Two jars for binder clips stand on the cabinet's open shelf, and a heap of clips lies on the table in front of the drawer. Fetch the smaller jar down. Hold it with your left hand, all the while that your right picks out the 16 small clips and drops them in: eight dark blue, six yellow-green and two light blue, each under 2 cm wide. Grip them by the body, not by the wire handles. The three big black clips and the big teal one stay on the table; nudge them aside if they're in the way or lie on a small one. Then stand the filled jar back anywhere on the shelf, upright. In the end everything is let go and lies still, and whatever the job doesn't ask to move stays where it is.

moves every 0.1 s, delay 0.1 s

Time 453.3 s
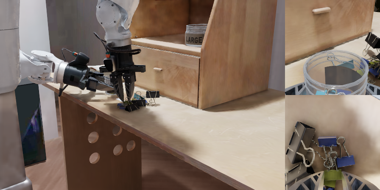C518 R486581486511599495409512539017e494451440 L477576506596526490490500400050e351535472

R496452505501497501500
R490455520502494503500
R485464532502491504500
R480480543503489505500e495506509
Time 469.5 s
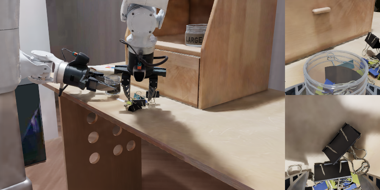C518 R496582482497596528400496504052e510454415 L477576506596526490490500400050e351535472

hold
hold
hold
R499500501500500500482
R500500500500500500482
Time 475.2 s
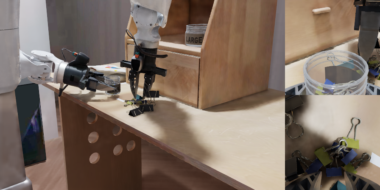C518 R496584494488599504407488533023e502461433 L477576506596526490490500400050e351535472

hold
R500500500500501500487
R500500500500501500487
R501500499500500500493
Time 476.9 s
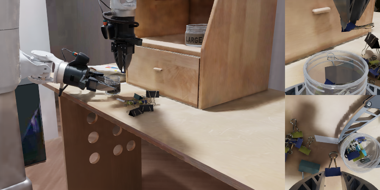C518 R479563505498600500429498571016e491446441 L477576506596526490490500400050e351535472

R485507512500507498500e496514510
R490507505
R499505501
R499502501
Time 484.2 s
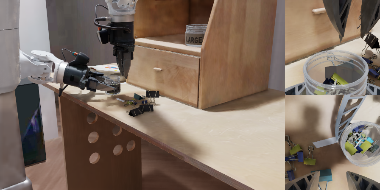C518 R488569499500600502458498591028e498453436 L477576506596526490490500400050e351535472

R511526485500496501500e511517492
R507518490e507515495
R501508498
R500502500
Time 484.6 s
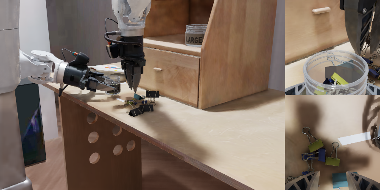C518 R491577494499600502455498589028e501457433 L477576506596526490490500400050e351535472

hold
hold
R500503500
R500506500
R501506500
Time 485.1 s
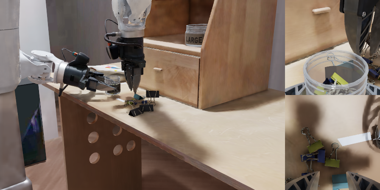C518 R491578495499600502455498589028e501458433 L477576506596526490490500400050e351535472

R501506500
R500507500
R500506499
R500506500
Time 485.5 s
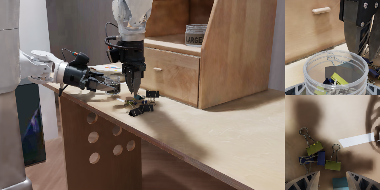C518 R491580494499600502455498589028e501460434 L477576506596526490490500400050e351535472

R500507500
R500506500
R500506500
R500507500
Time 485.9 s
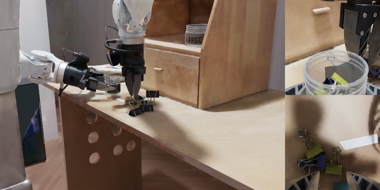C518 R491583495499600502455498589028e501461435 L477576506596526490490500400050e351535472

R500506499
R501503500
hold
hold
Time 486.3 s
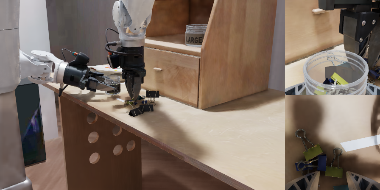C518 R491584495499600502455498589028e501462435 L477576506596526490490500400050e351535472

hold
hold
R500500500500499500484
R500500500500500500484
R500500500500500500492
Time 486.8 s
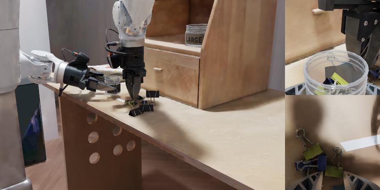C518 R491584495499600502455498589018e501462435 L477576506596526490490500400050e351535472

R499500500500500500495
R499500500500500500495
R500500500500500500495
R500491499500500500505
R501483499
R501462501500495500500
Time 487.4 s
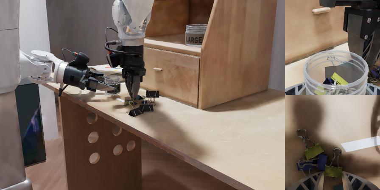C518 R491581494499600502455498589018e501459434 L477576506596526490490500400050e351535472

R499447502500491500500
R489452514501482499500
R479466522500473499500e491487507
R471483527500470500500e488501517
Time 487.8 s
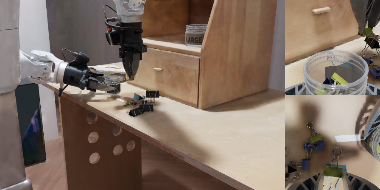C518 R487564498500600500433500574018e499451434 L477576506596526490490500400050e351535472

R470493531501471500500
R472502525500475500500
R478505521500481500500
R489507512500490500500
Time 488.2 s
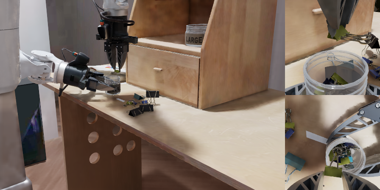C518 R476564508500600500410500545018e494452441 L477576506596526490490500400050e351535472

R495507505500497500500
R500504501
hold
hold
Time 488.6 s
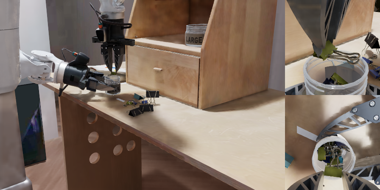C518 R475565509500600500409500542018e492454443 L477576506596526490490500400050e351535472

hold
hold
R502498497500498500514
R504495494500497500509
R516498480500488500500
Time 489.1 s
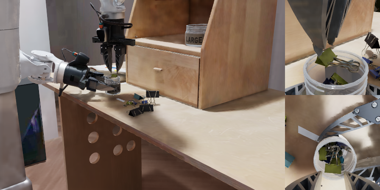C518 R476565508500600500408500540028e495454441 L477576506596526490490500400050e351535472

R526504467500479500500
R526515464499476500500
R519523469499475501500
R512524474499480502500
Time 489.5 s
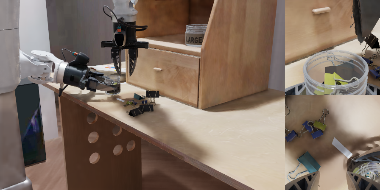C518 R487569496501600501400501505027e501455433 L477576506596526490490500400050e351535472

R510521479499484502500
R505516487499490501500e499498501
R502512492499496501500e493491509
R504505498
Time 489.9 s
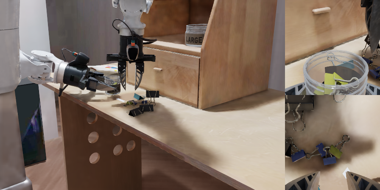C518 R489577490499600500401499489027e504459430 L477576506596526490490500400050e351535472

R505501500
hold
hold
hold
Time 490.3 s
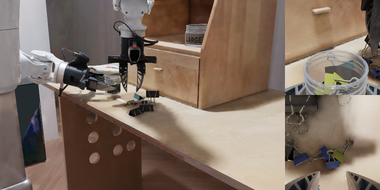C518 R490577490499600499401499488027e503458431 L477576506596526490490500400050e351535472

R500502502
R500505502
R499506501
R499507500e493494509
R499507500e491493511
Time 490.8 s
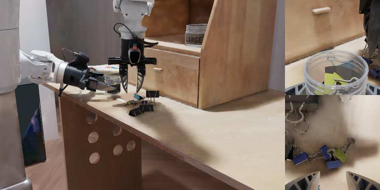C518 R489579491499600500401499488027e502458432 L477576506596526490490500400050e351535472

R503505499
R502505499
R499507500
R499507499
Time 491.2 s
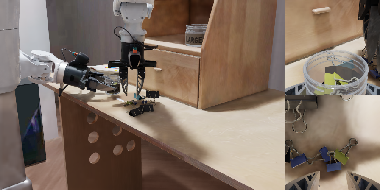C518 R490581491499600500401499488027e500457435 L477576506596526490490500400050e351535472

R500506500e494498507
R500507500e493498508
R502505499
R501503499
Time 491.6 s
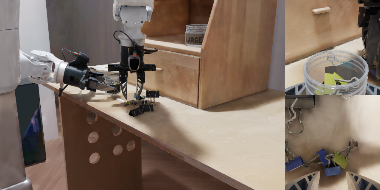C518 R490584491500600500401500488027e499458437 L477576506596526490490500400050e351535472

hold
hold
hold
hold
R499500500500500500483
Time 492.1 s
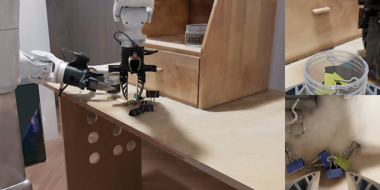C518 R490584491500600500401500488027e499458437 L477576506596526490490500400050e351535472

R499500500500500500483
R500500500500500500491
R500500500500500500495
R500500500500500500495
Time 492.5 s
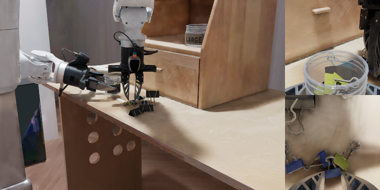C518 R490584491499600500401499488016e499457436 L477576506596526490490500400050e351535472

R500500500500500500495
R501493500500500500505
R501485499
R501466500501502500500
R500451501501504500500
R491453515501508499500
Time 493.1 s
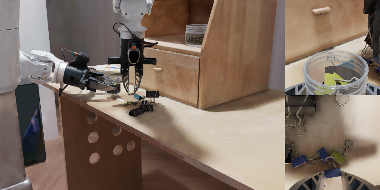C518 R490572490499600499400499492016e498451436 L477576506596526490490500400050e351535472

R481461526501513499500e478473513
R471478535500515499500e471485527
R473491541501516498500
R475501535501513499500
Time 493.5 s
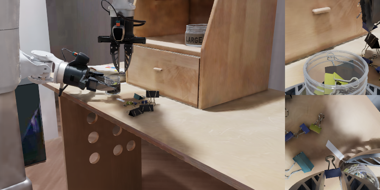C518 R479563502499600500401500515016e490444441 L477576506596526490490500400050e351535472

R481505527501510500500
R490507515500505500500
R497507506
R500504501
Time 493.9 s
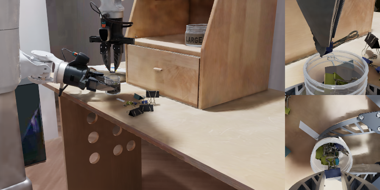C518 R474565509500600500403500523016e484446448 L477576506596526490490500400050e351535472

hold
hold
hold
R502497498500502500514
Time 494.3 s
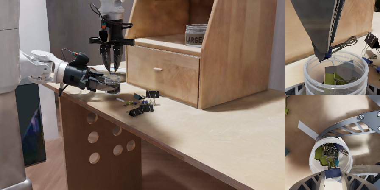C518 R474565509500600500403500524016e485447447 L477576506596526490490500400050e351535472

R503494496500503500509
R513496484501514500500
R523500473501525500500
R527508467499527499500
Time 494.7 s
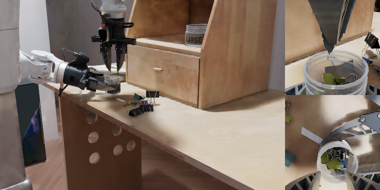C518 R478565504499600501410499543025e487445444 L477576506596526490490500400050e351535472

R523513469499527499500
R521517469499527500500e521507481
R521519470499527501500e523512480
R515518475500523502500
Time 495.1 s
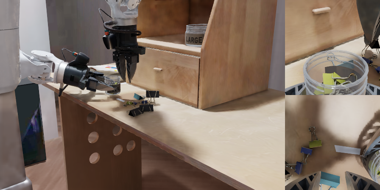C518 R488571492500600501434500575025e494445437 L477576506596526490490500400050e351535472

R513516478500519500500
R508513486499512500500
R503511491499506501500
R502506497
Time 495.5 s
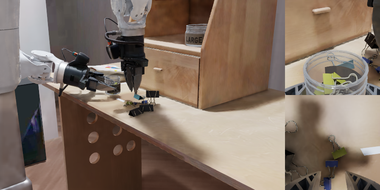C518 R492576486500600500449500586025e498448434 L477576506596526490490500400050e351535472

R501502499
hold
hold
R499502501500499500500
R498505501
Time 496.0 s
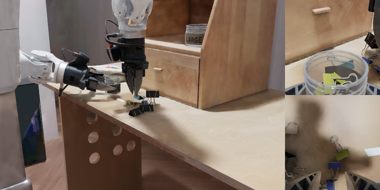C518 R492577486500600500450500587025e499449434 L477576506596526490490500400050e351535472

R498506501
R499506500
R500507501501499500500
R500506500
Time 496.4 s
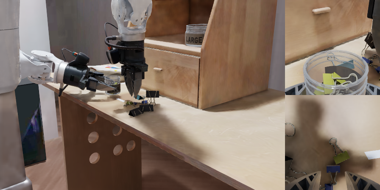C518 R492580486500600500449499586025e499451435 L477576506596526490490500400050e351535472

R500506499
R501507500
R500506500
R500506500
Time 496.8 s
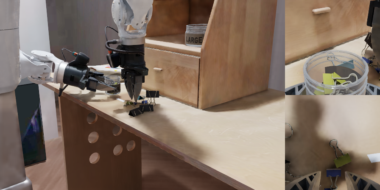C518 R492582486500600501449499586025e499452435 L477576506596526490490500400050e351535472

R500507501
R500506500
R500503500
hold
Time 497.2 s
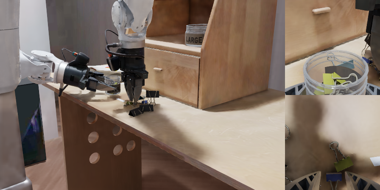C518 R492584486500600501449499586025e499454436 L477576506596526490490500400050e351535472

hold
hold
R500500500500499500485
R500500500500500500485
R500500500499500500492
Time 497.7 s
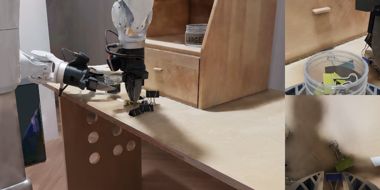C518 R492584486500600501448499586015e499454436 L477576506596526490490500400050e351535472

R500500500499500500495
R499500500500500500495
R499500500500500500495
R499492499500500500505
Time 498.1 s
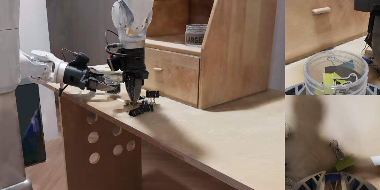C518 R492584486500600500449500586015e499453436 L477576506596526490490500400050e351535472

R499484499
R500463501500498500500
R500448502
R488452517501494499500
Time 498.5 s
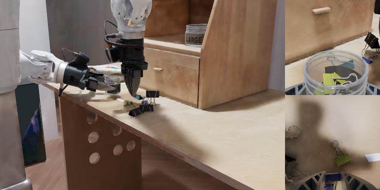C518 R491571485499600499447500585015e497447434 L477576506596526490490500400050e351535472

R474464528501491499500e490486505
R462481536501490500500e487502518
R460493541501490501500
R465503532500491501500
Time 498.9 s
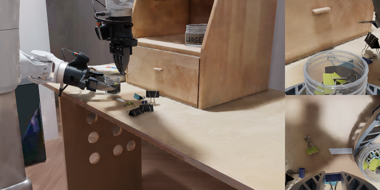C518 R478563498500600499436500577015e493443437 L477576506596526490490500400050e351535472

R474505526501494500500
R487507514
R495507505
R501504501
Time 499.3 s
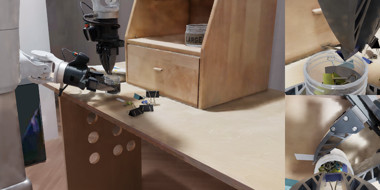C518 R471565504499600500432499573015e488446444 L477576506596526490490500400050e351535472

hold
hold
hold
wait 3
R500497499500500500514
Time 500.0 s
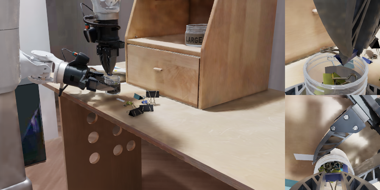C518 R471565504500600500432500573015e489446444 L477576506596526490490500400050e351535472

R501494497500499500512
R514497484500495500507
R527501471500492500500
R532514465499491500500
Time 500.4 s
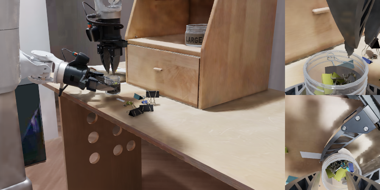C518 R477565499500600501427499568027e492446440 L477576506596526490490500400050e351535472

R528523468499489500500
R521525472499490501500e518514485
R517523477499492501500e516515487
R508517486499496501500
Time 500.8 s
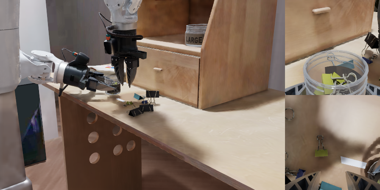C518 R487574489500600501417500556027e498448434 L477576506596526490490500400050e351535472

R503512491
R501505497
R501502499
hold
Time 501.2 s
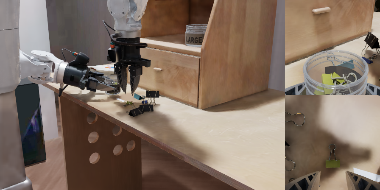C518 R488577487500600500417500556027e500450433 L477576506596526490490500400050e351535472

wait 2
R500503500
R500506500
R500506500
R500506500
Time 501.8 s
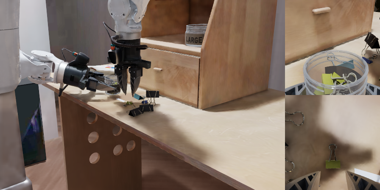C518 R488578487500600500417500556027e500451434 L477576506596526490490500400050e351535472

R500507500
R500506499
R500506499
R500506500
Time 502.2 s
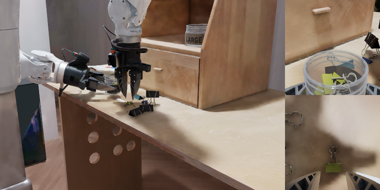C518 R488581487500600500417499556027e500453434 L477576506596526490490500400050e351535472

R499506500
R500506500
R500507500
R500506500
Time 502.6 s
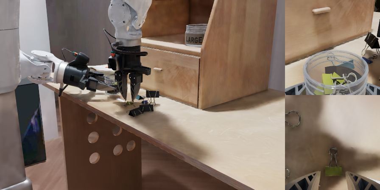C518 R488583487500600500417500556027e500455435 L477576506596526490490500400050e351535472

R500503500
hold
hold
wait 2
R499500499500500500486
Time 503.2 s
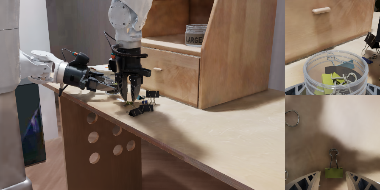C518 R488584487500600500417500556027e500456435 L477576506596526490490500400050e351535472

R499500499500500500486
R500500500500500500492
R500500500500500500495
R500500500500500500495
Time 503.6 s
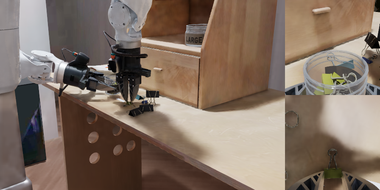C518 R488584487500600500417500556017e500454435 L477576506596526490490500400050e351535472

R500500500500500500495
R500492500500500500505
R500484500
R500465501500499500500
R500450502500497500500
R492453518501492499500
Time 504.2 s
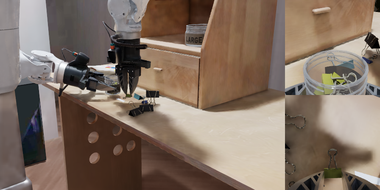C518 R488572486499600499416500554017e498449434 L477576506596526490490500400050e351535472

R483462532501488499500
R474479543501486500500e486504520
R474492548501486500500e486517527
R474503540501489501500
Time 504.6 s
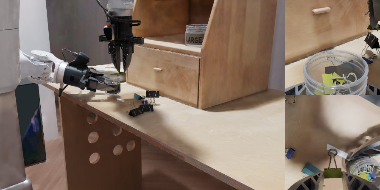C518 R479562501500600499407500537017e494445438 L477576506596526490490500400050e351535472

R481506532501492501500
R490507516500495501500
R496507506
R499504502
